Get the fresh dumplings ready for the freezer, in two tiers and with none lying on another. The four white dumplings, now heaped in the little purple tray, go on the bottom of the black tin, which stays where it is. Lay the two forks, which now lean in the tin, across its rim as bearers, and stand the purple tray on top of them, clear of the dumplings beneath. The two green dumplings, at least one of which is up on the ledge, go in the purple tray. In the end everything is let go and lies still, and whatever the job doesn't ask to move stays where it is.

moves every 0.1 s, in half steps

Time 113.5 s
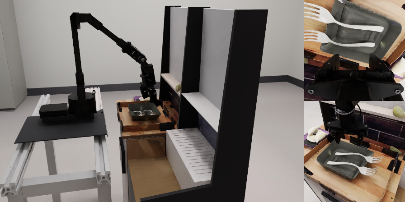C518 R497590529516598511447499585056

R502502501496484501500
R504504499491470502500
R503502497489464503500
R501504496488464505500
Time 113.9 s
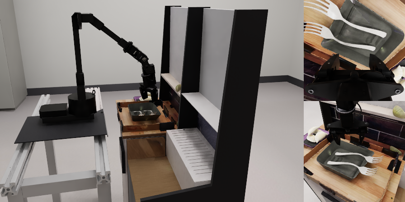C518 R497590528513599508431503573056

R501506496486466505469
R504506495486466505469
R502506494488466505482
R501506496488466505500
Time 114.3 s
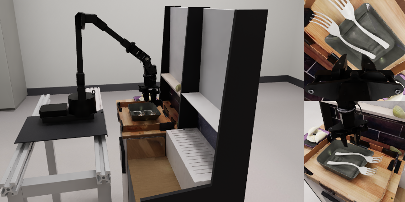C518 R497591527508600501415507553026

R501504496488466505500
R503504497489466503500
R504504495489466503500
R500506494488466505500
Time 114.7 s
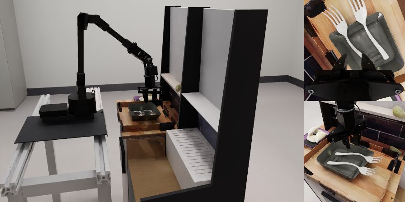C518 R498592526506600493405508529026

R502506494488466505500
R502506494488466505500
R502504494488466505500
R502504494488466505500
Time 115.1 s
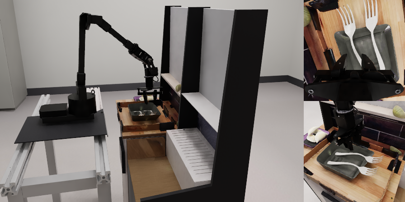C518 R498593525506599485400506503026

R502506494488466505500
R502506494488466505500
R499506496490474506500
R499504496493480504500
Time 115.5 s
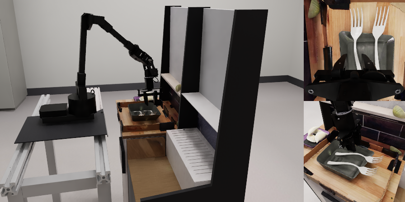C518 R498594524507597478402502481026

R498504493493482504500
R498504493493482504500
R497504495495488503500
R497504497
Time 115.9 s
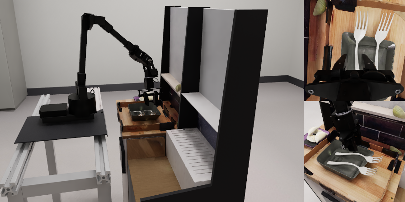C518 R499594523508596475404500471026

R497502497
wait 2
R500518492502504501500
R502532484502508501500
R502536484502506501500
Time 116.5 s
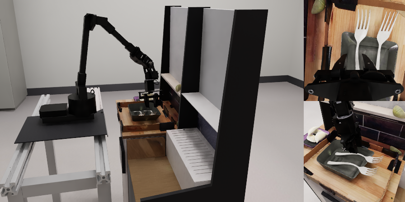C518 R499597523507596475404500471026

R502534486502502499500
R500520492
R498508493
R499502496
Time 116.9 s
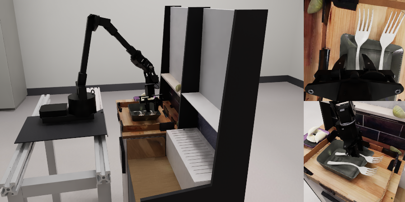C518 R500600522508597475405500470026

R499502496
R499502496500502500473
R499502496500502500473
R499502498500502500486
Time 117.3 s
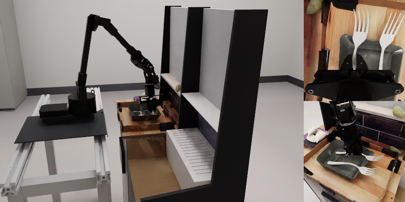C518 R499600521508597475405500470007

R499502498500502500493
R500500500500500500493
R500500500500500500493
R503484503501500498493
R509468505504500495493
R507450504
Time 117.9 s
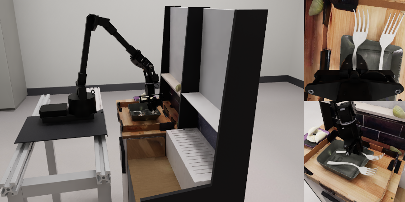C518 R500600521509597476404501471007

R504436501
R501446502502500501493
R499458502502502501493
R499476502
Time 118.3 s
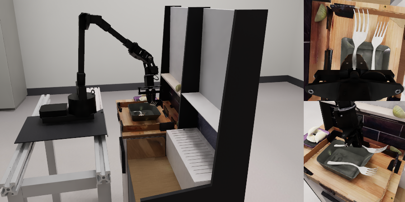C518 R499590520507596475404500472007

R501486502
R503492503
R503492503
R503492503
R501492504
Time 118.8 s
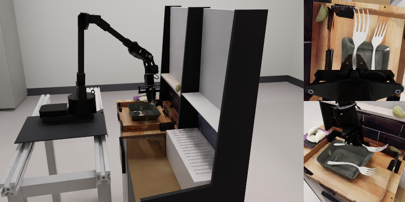C518 R499590521507597475404500472007

R501494502
R501496502
hold
hold
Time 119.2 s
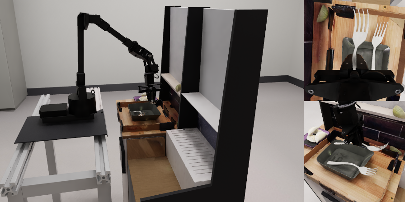C518 R499589521508597475404500472007

hold
R497500510501514498493
R492500521503528497493
R490504520505536497493
R488506520504534499493
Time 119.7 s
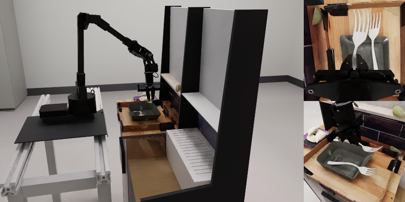C518 R498589523505597477400503491007

R489506518504536499493
R489504518504536499493
R487504517504536499493
R487504517505536497493
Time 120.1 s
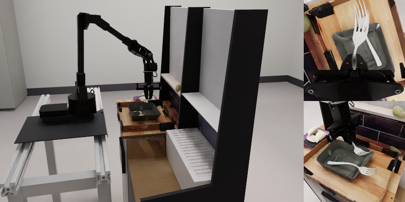C518 R496589526502598480402506519007

R489504518505536497493
R489502518505538497493
R485504517504536499493
R482504514504536499493
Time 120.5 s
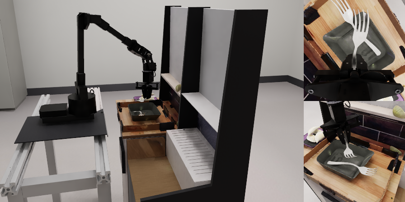C518 R494589530500599484411507545007

R485506517505536497493
R489504518507536496493
R490504520507536496493
R487504517505536497493
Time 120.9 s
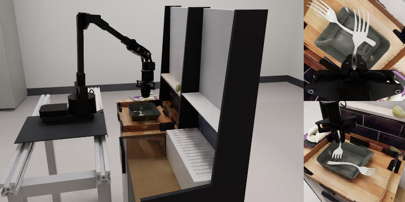C518 R492589533498599488427506568007

R485504517505536497493
R487504517507536498493
R487506517507536498493
R488506515505536497493
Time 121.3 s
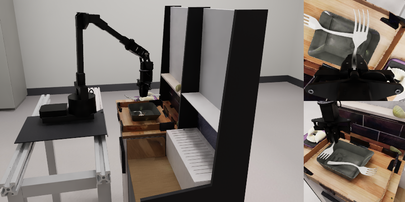C518 R490589537497600493448504585007

R486508515505536497493
R487510517505536497493
R486512515505536497493
R484514512504536499493
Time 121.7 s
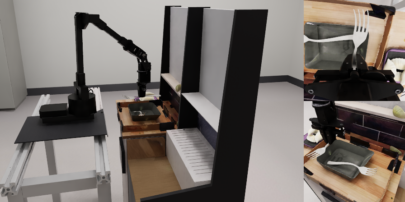C518 R488590540499600497470502595007

R488522507502522501493
R494526507
R495528503
R495526503500502500493
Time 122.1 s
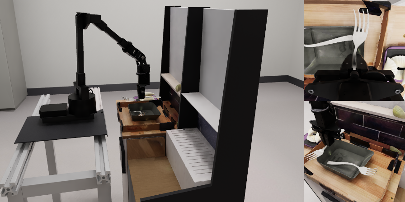C518 R487593541500600499479501598007

R494524500
R493522502
R493522502
R493522502499504502493
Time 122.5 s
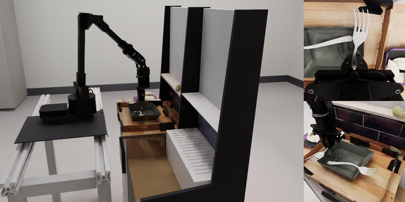C518 R487596542501600500479500598007

R494518500
R496510501
R496508501
R494508500
R494506498
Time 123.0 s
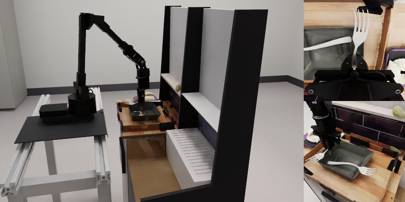C518 R487597542501600500480500598007

R496506499
R498506501
R496504499
R498502499
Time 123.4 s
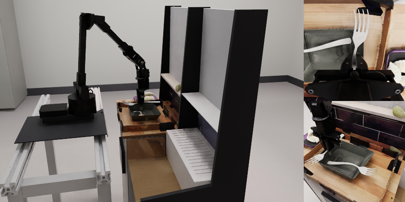C518 R487598542500600500480500598007

hold
hold
R501500498500500500514
R500500500500500500512
R500500500500500500510
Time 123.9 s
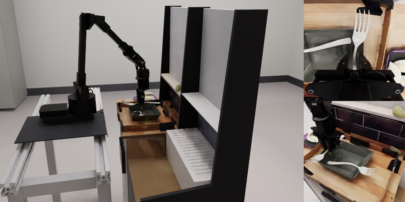C518 R487598542500600500480500598017

hold
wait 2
R506478491501496498500
R513456483503494497500
R510464480499480498500
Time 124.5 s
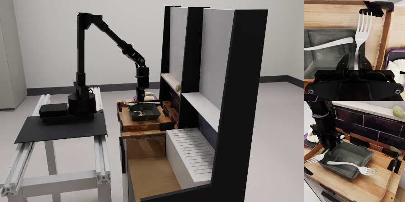C518 R487595540500600500476500597018

R506482479494468500500
R501492480493462504507
R503492480493462502507
R505492481493464502505
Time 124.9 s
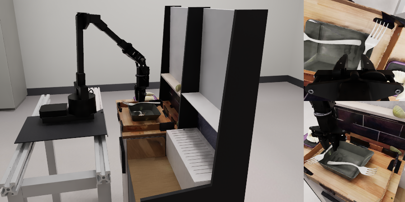C518 R486594537498600496452502588024

R503492480493464502500
R502496478493464502500
R498498477493464504500
R498498479491464504500
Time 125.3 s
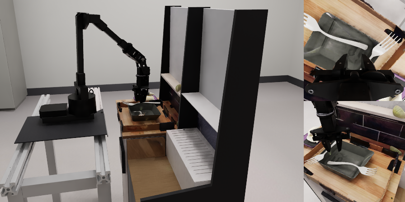C518 R487594534497600492433504574025

R501496480493464504500
R501496480493462504500
R499496479493464502500
R499496479493464504500
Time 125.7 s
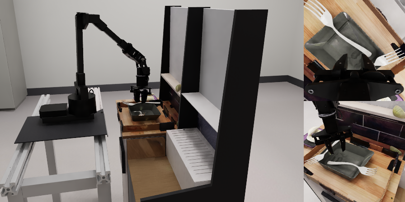C518 R487594531499599487414505550025

R500496477493464504500
R502496478493464502500
R503496480494462500500
R503498482494462500500
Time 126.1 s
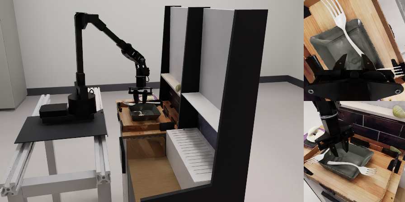C518 R487594528500598482403504525025

R501498480493464502500
R501498480493464502500
R503498480493464502500
R503498482493464502500
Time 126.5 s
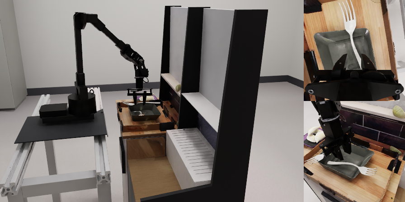C518 R487594524502597478400502498025

R503498480496464501500
R502496486498480499500
R504496486496480499500
R506498485494466500500
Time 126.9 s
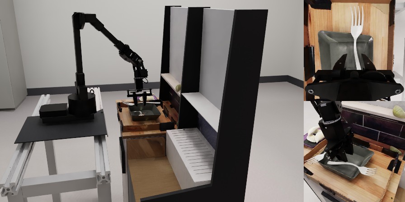C518 R488594522506597476402500478025

R504498486494476500500
R502496492499494498500
R504496495
R503496497
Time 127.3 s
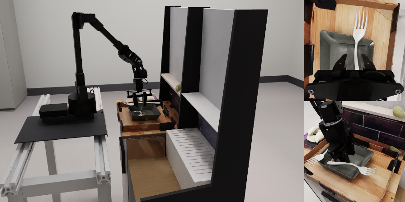C518 R488594521507597475404500472025

R501496496
R503496497
R503498497
hold
